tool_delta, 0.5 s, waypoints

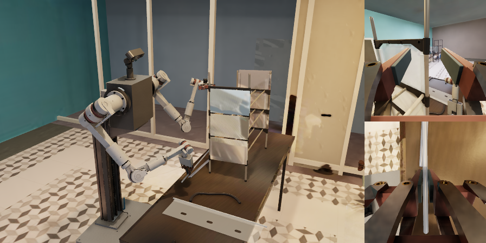R 42 1049 1886, 13 88 45, 89 10 -45, 8. L 171 515 2055, 8 -14 -99, -99 5 -9, 50. Camera 1114, 0 34 94, 100 0 0

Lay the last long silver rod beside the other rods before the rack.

R611454558490497495492 L500500500500500500501
